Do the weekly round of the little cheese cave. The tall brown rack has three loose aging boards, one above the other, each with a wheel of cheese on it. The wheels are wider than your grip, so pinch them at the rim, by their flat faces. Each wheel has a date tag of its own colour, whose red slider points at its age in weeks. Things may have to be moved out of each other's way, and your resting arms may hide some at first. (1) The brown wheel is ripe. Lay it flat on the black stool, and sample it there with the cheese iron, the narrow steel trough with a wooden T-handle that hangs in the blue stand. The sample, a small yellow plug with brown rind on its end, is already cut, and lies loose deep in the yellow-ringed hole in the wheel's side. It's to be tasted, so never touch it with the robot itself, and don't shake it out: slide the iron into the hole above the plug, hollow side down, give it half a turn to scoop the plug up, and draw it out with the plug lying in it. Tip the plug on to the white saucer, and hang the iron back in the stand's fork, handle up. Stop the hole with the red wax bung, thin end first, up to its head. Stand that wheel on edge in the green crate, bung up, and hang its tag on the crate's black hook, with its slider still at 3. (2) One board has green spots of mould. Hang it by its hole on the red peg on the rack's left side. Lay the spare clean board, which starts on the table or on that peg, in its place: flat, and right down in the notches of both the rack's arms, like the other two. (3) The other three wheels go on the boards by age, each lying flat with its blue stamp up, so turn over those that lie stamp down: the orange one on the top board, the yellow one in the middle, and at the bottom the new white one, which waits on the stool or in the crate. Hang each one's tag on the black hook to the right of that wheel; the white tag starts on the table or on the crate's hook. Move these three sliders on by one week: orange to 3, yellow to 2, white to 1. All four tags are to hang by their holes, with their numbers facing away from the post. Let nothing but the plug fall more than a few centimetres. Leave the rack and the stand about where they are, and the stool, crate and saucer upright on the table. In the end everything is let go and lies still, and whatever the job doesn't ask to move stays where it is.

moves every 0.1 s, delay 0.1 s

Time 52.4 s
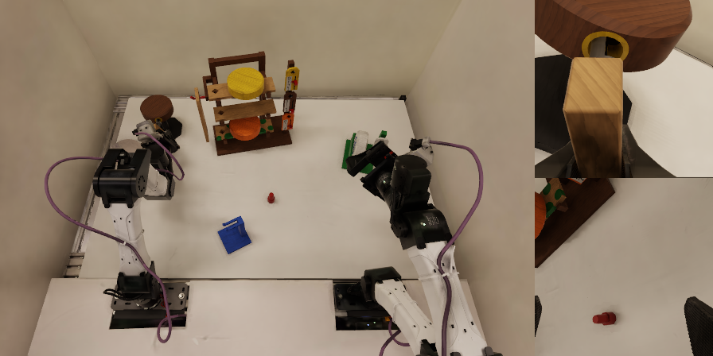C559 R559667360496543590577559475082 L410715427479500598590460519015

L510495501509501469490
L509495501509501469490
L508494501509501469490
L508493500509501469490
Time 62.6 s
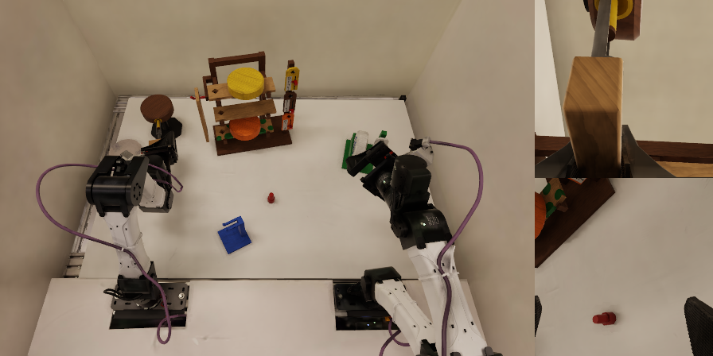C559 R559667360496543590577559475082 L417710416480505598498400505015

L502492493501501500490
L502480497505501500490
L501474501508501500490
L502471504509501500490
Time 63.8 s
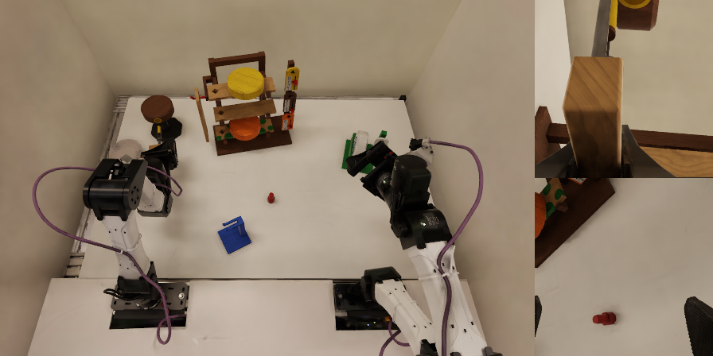C559 R559667360496543590577559475082 L417710413480508598498400508015

L500495503
L500497502
L500499502
hold
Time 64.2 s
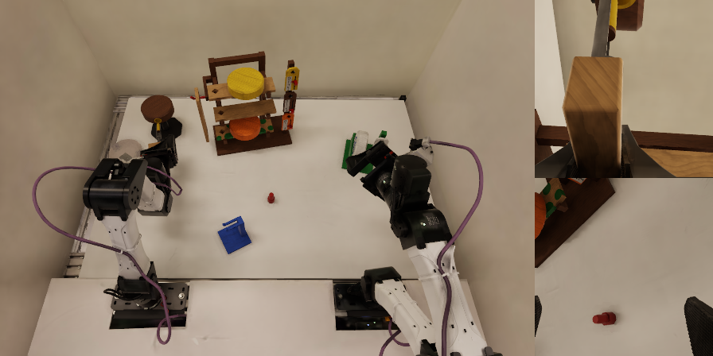C559 R559667360496543590577559475082 L418709413480506598498400506015

hold
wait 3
L501496498501500500490
L501490496502500500490
L498485493503499500490
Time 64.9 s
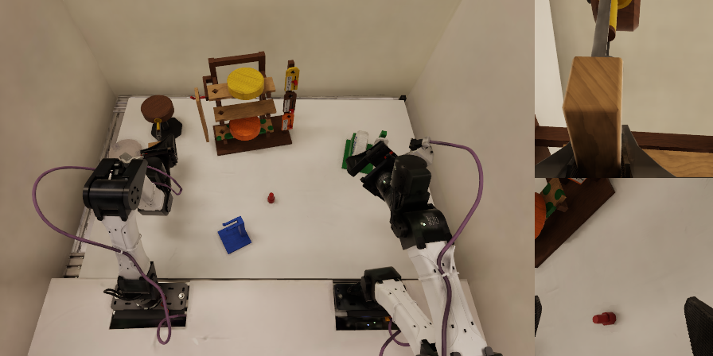C559 R559667360496543590577559475082 L418708414480505598498400505015

L494484490503498500490
L483493486500495500490
L474504482497493499490
L462514479495489499490
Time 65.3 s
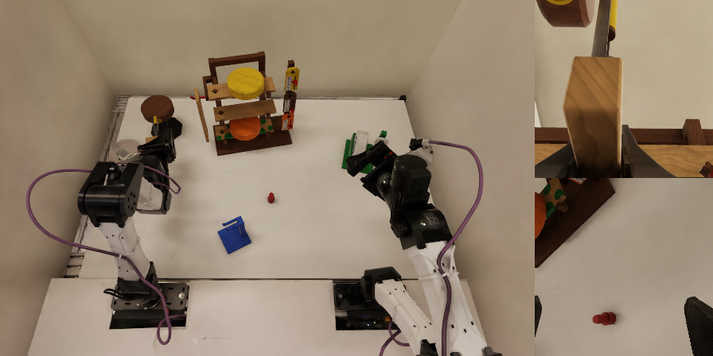C559 R559667360496543590577559475082 L417700413480499598498400498015

L452519478494486498490
L453521479494486498490
L458518480494487498490
L465515482495489498490
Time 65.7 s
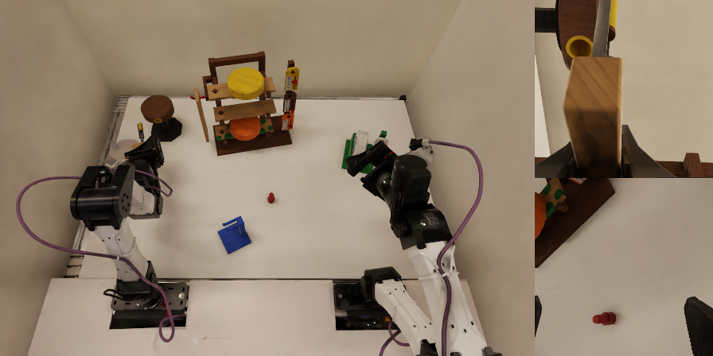C559 R559667360496543590577559475082 L405702409469502595497400501015

L470513484496490498490
L474514485495491498490
L477516486495492498490
L482516487495494498490
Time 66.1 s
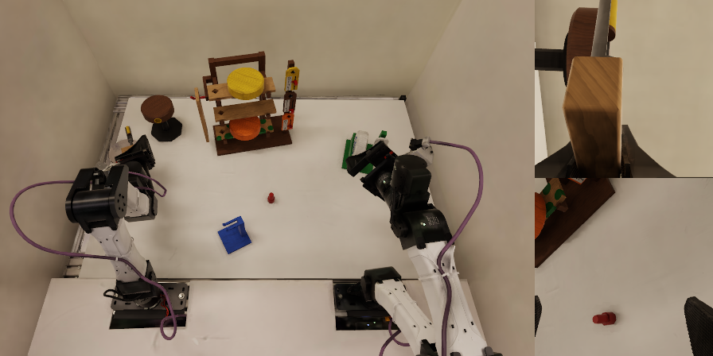C559 R559667360496543590577559475082 L398702407462502592497400501015

L484517487495494498490
L486517488495495498490
L485517487494495498490
L484517487495494498490
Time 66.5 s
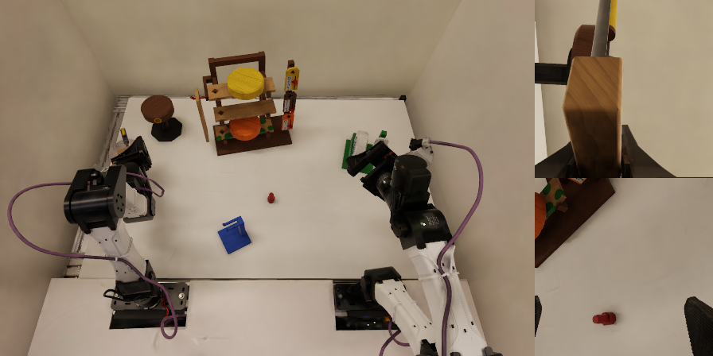C559 R559667360496543590577559475082 L395702406459502591496400501015

L484517487494494498490
L487517488494495498490
L490517489494496498490
L492517490494497498490
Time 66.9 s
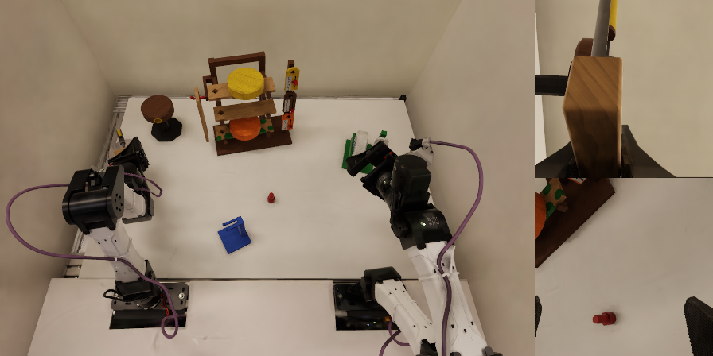C559 R559667360496543590577559475082 L392702405457502590496400501015

L493518490494497498490
L493519490494497498490
L494516492495497498490
L496511495497498499490
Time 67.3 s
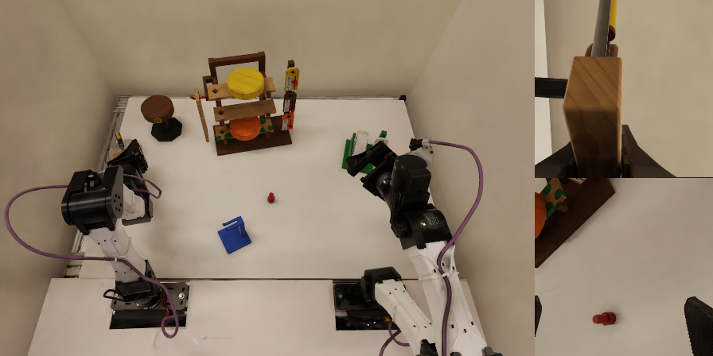C559 R559667360496543590577559475082 L391704403455505589495400503015

L498506498
L499504499
L500503500
L500503500
L501503500
L501503500
L501503500
L501502501
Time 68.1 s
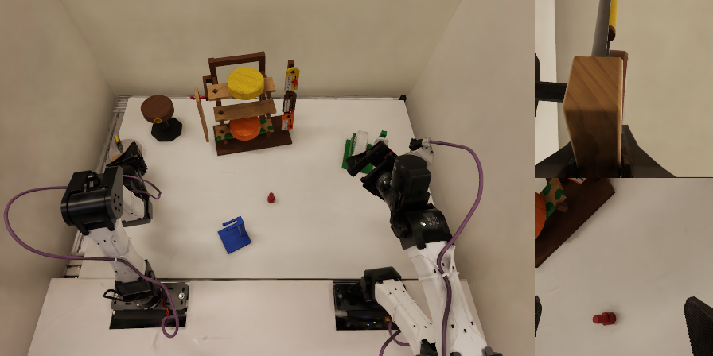C559 R559667360496543590577559475082 L390706402454507589495400505015

hold
hold
hold
hold
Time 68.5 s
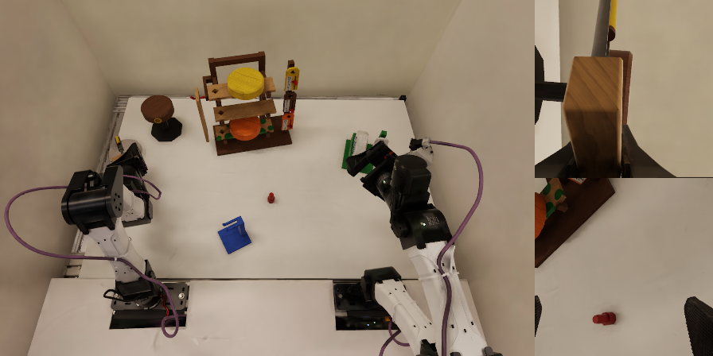C559 R559667360496543590577559475082 L390706402454508588494400506015

hold
L500503502495500497490
L499508503490500494490
L498513505485500490490
L497510507483500488490
L496509510481500487490
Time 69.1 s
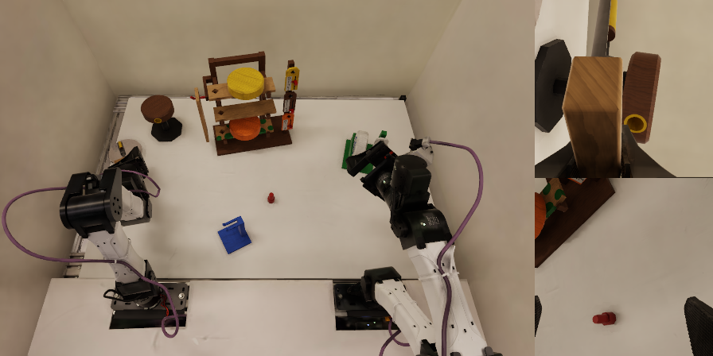C559 R559667360496543590577559475082 L390711402454519587490402516015

L495515508478501486490
L496522505475501484490
L498526503473502483490
L500524501474501483490
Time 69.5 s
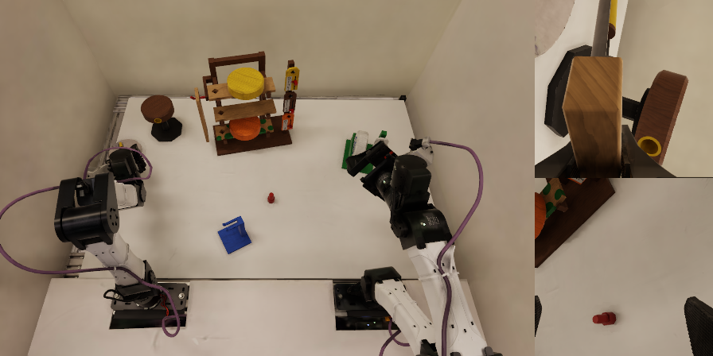C559 R559667360496543590577559475082 L388714405456539581479408533015

L501520499476501484490
L503516495479506494490
L504515491481511504490
L505515489482515511490
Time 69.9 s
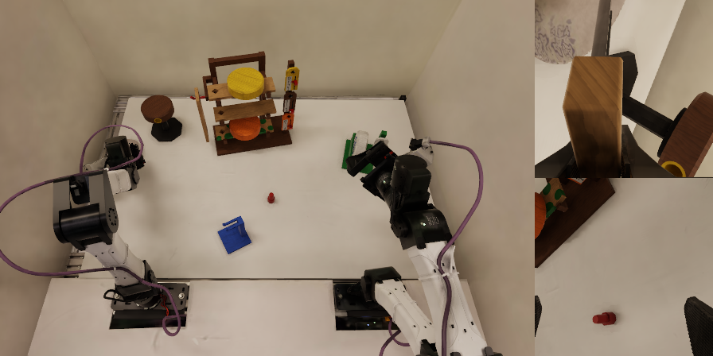C559 R559667360496543590577559475082 L388719406462558572471419551015

L504511491484518516490
L502507493485520519490
L501504495486521520490
L500503495486521521490
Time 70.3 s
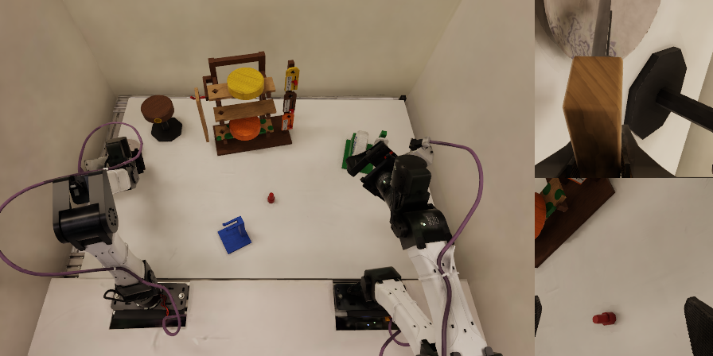C559 R559667360496543590577559475082 L388723403464563569491424565015

L499503495487521521490
L498502495487522521490
L498502495487522521490
L497501495487522521490
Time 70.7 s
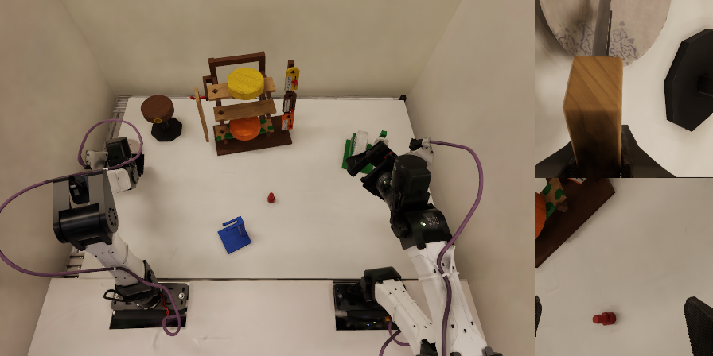C559 R559667360496543590577559475082 L388724401465564568517432572015

L496501495487521522490
L495500495487521522490
L494500495487521522490
L494500495487521522490
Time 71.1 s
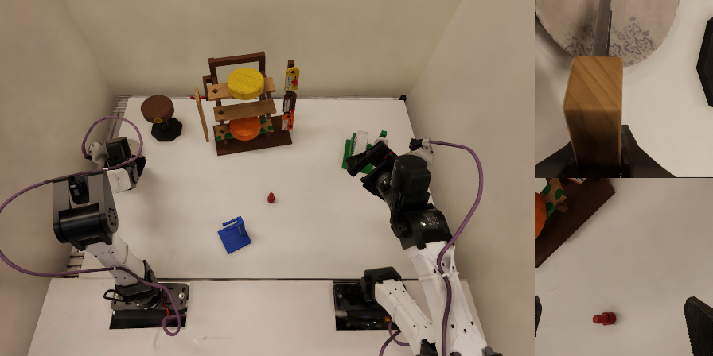C559 R559667360496543590577559475082 L388726400465564568543446572015

L493499495487521522490
L493499495487521522490
L492498495487521522490
L492498496487521521490
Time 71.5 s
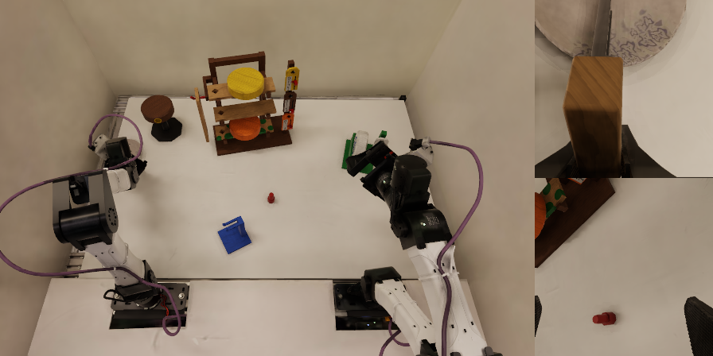C559 R559667360496543590577559475082 L386727398465564568565464567015

L492497496487521521490
L491496496487521521490
L491496497487521522490
L490495497487521522490
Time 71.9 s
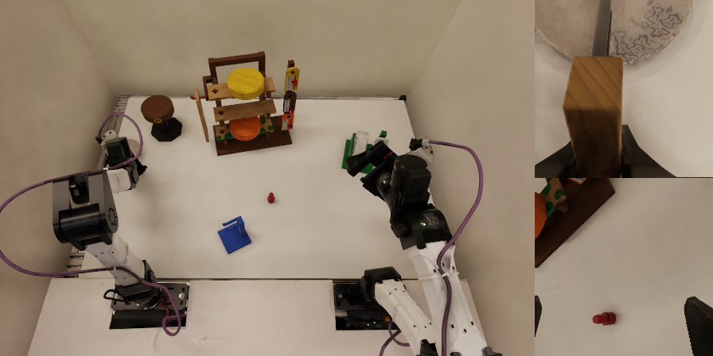C559 R559667360496543590577559475082 L384727397465565568581485556015

L490494498487521522490
L490494499487521522490
L490493499487521521490
L490493499487521521490
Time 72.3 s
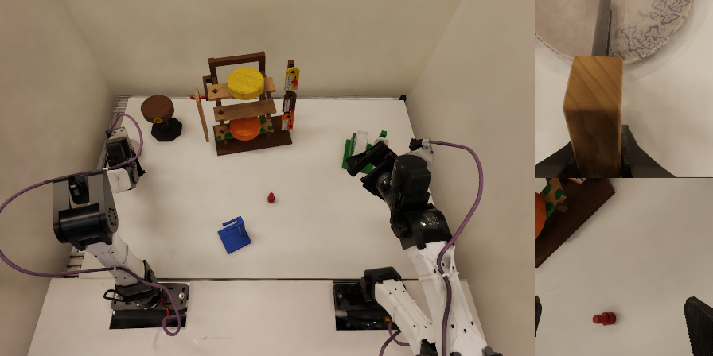C559 R559667360496543590577559475082 L382727396465565567591508540015

L490492500487521521490
L490491501487521521490
L490491501488521521490
L490490502488521522490
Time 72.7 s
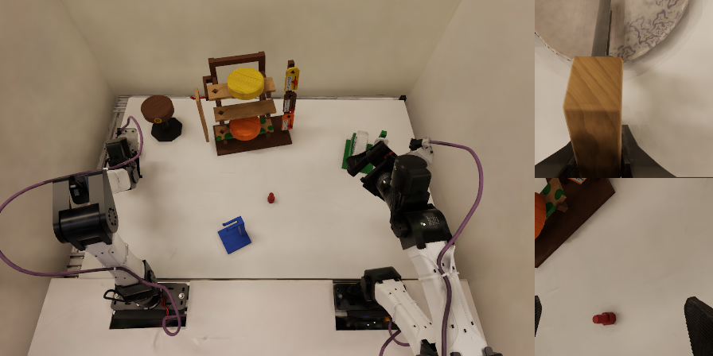C559 R559667360496543590577559475082 L380727395465566567593529521015

L490489503488521522490
L490489504488521522490
L490488504488521521490
L491488505488521521490
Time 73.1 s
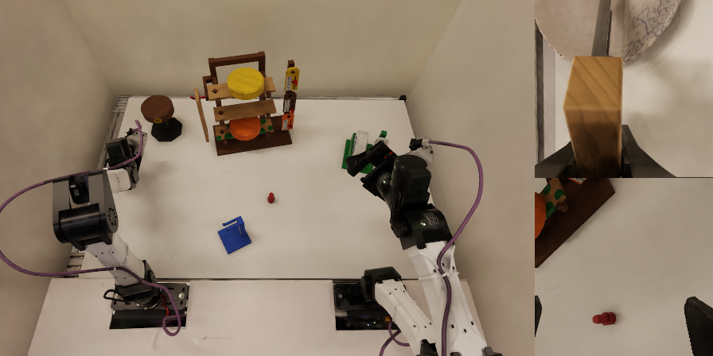C559 R559667360496543590577559475082 L378726395464566566588548499015

L491487505488521521490
L493489505491515516490
L495490505495510510490
L497492505497506505490
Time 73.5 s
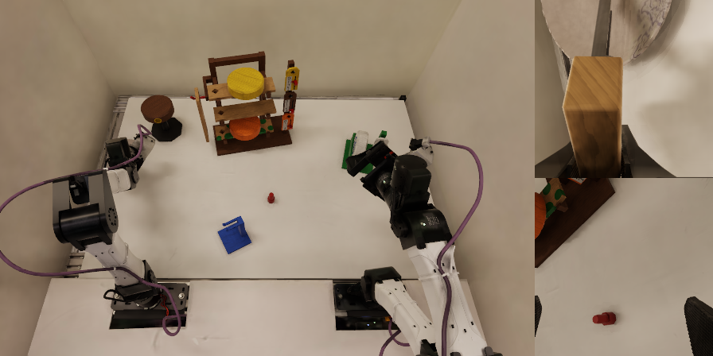C559 R559667360496543590577559475082 L377724395464566566575562479015

L498492505499503503490
L498493504
L498493504
L498493504
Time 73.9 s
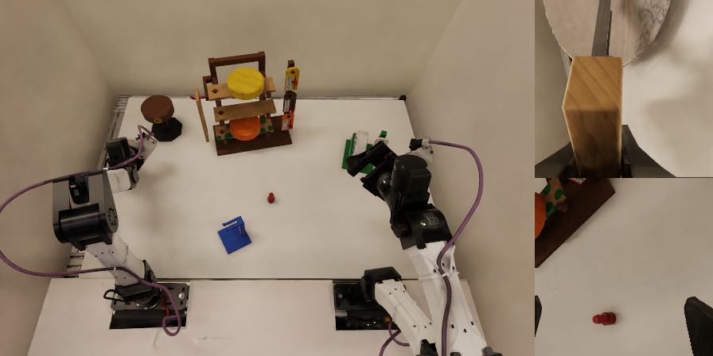C559 R559667360496543590577559475082 L377724395464566566573564477015

L499494504
L499496502
hold
hold
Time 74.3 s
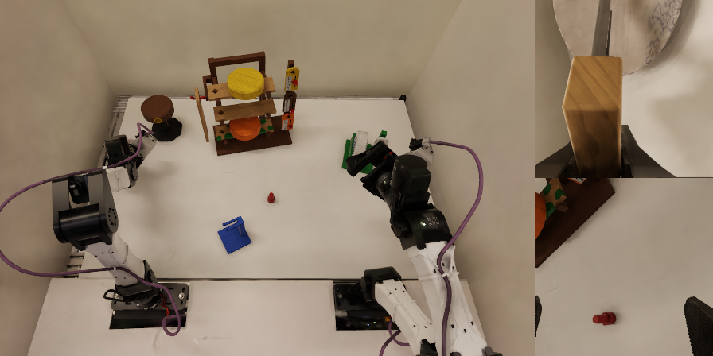C559 R559667360496543590577559475082 L376723397464565566573564476015

hold
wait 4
L500489500503500501490
L500480500506500501490
L506470496507499500490
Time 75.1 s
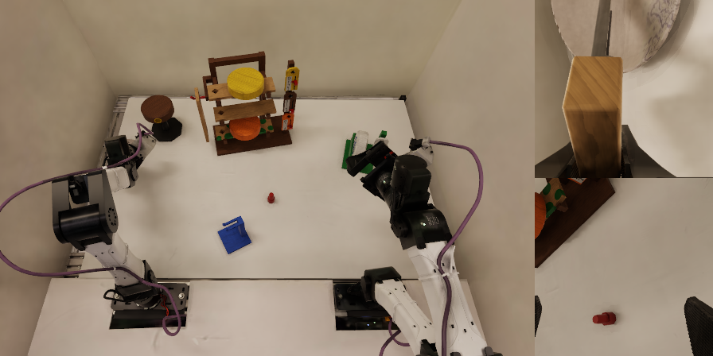C559 R559667360496543590577559475082 L376722396464565566573564476015

L511465491508497499490
L523476479503493494490
L534492470498490489490
L537508466493490487490
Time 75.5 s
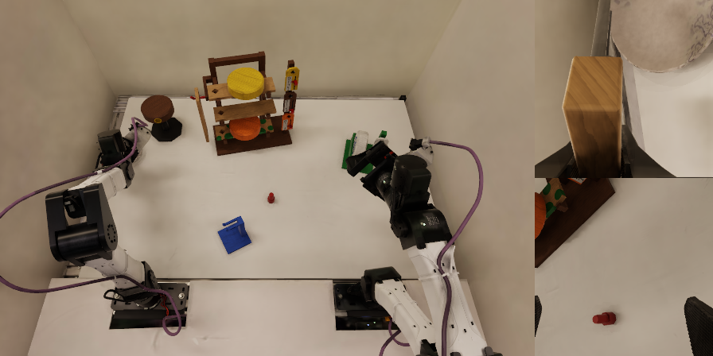C559 R559667360496543590577559475082 L379708395462558572574565486015

L538518460490488486490
L536521456488486485490
L534519455488485486490
L535517453489484485490
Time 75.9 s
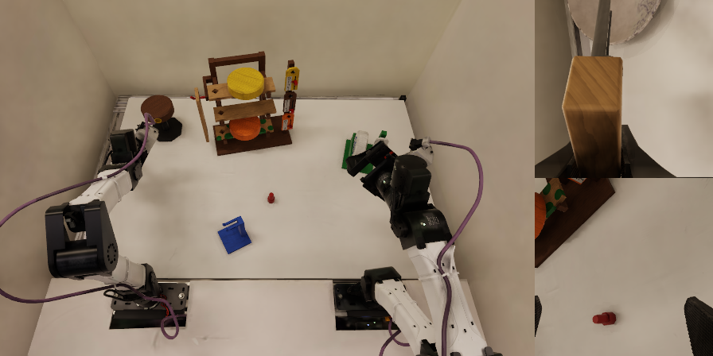C559 R559667360496543590577559475082 L389708388465566566582556488015

L536514454489484486490
L534511456490484486490
L534509457490484487490
L534506458491483487490
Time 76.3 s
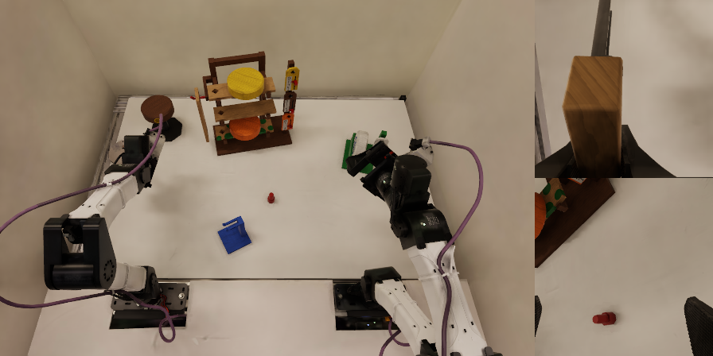C559 R559667360496543590577559475082 L399711377468576556590543492015

L533503461492483488490
L534502461492483488490
L533502460491483487490
L531503461491483488490
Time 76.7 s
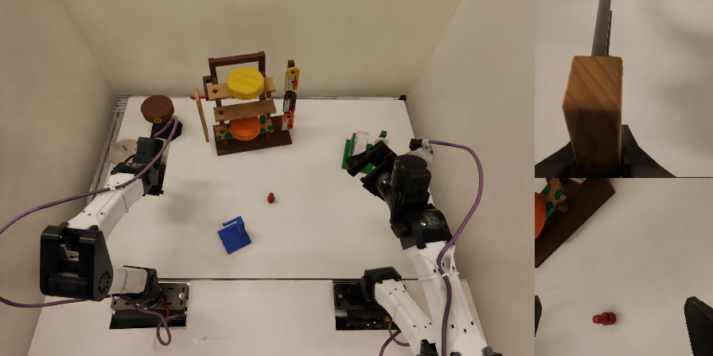C559 R559667360496543590577559475082 L409711368472584547595531501015

L533503459491484488490
L536503459491484487490
L536503460491485487490
L536502460490484487490
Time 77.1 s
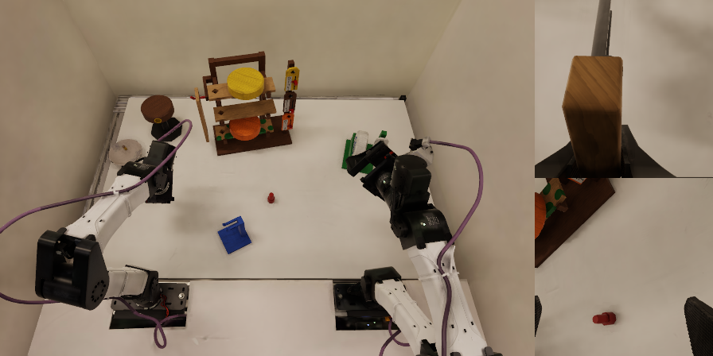C559 R559667360496543590577559475082 L419711358477589538597521511015

L536502459490484486490
L534503459490485487490
L535502458490485487490
L535502458489484487490
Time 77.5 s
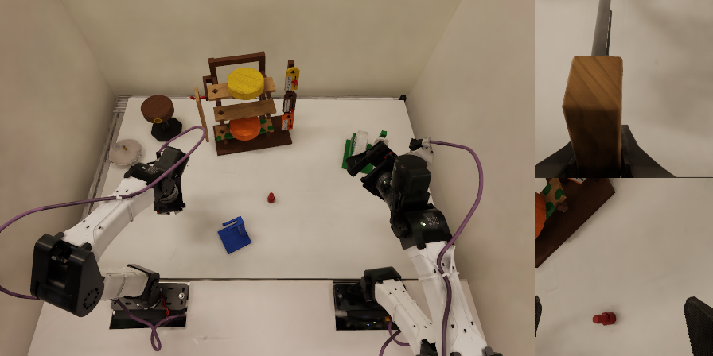C559 R559667360496543590577559475082 L429711349485594531597509521015

L534503459489485488490
L534503458488484488490
L535503458488484488490
L533503458488484488490
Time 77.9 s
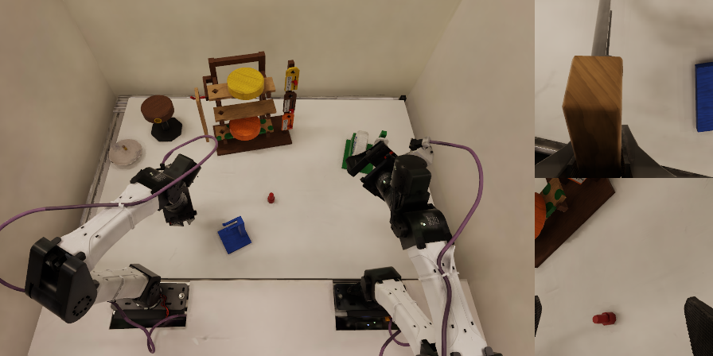C559 R559667360496543590577559475082 L440711340495597524595498532015

L532504457488484488490
L530505457488484489490
L527508457487485491490
L516511464487488495490
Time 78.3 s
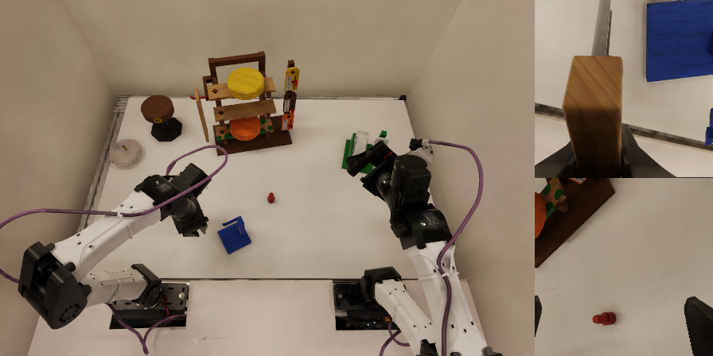C559 R559667360496543590577559475082 L452709331507598519589485542015

L512513472487490499490
L510513478488492501490
L512513480489495502490
L512512482489496503490
